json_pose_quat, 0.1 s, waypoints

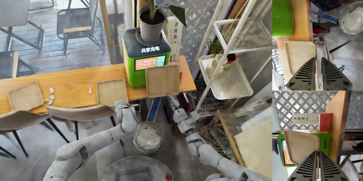R 555 -287 95, 97 21 -7, -8 0 -100, 8. L 578 20 21, 54 9 -84, -84 4 -54, 21. Camera 47 7 1182, 47 -8 -88, -17 -99 0
{"right": {"position": [0.555, -0.287, 0.095], "rotation": [0.533, -0.566, 0.466, -0.423], "gripper": 0.008}, "left": {"position": [0.578, 0.020, 0.021], "rotation": [0.234, -0.674, 0.681, -0.162], "gripper": 0.021}}

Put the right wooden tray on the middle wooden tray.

{"right": {"rotation": [0.535, -0.564, 0.466, -0.422], "gripper": 0.000}, "left": {"position": [0.576, 0.020, 0.035], "rotation": [0.236, -0.674, 0.681, -0.164]}}
